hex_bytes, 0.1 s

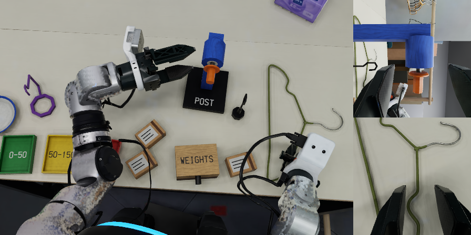R 270 671 176, 34 63 69, 89 1 -45, 31. L 22 513 307, 95 1 30, 1 -100 1, 59. Camera 712, 0 94 35, 100 0 0

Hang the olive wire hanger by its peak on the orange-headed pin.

7F88068057FD7F58029D8800800800800800800481
